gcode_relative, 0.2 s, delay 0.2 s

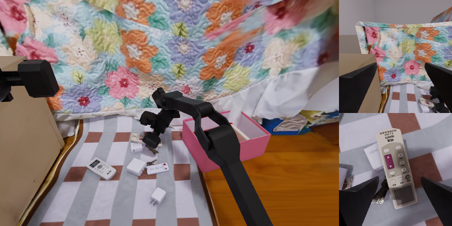R 488 39 33, 14 44 -89, 95 -31 0, 77. L 246 271 445, 100 9 4, 9 -100 -1, 86. Camera -121 -22 569, 84 -2 -55, -3 -100 0

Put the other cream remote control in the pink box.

T1 G91 G1 X-0.1 Y0.0 Z-1.5 A0.0 B0.0 C0.0 S20.7
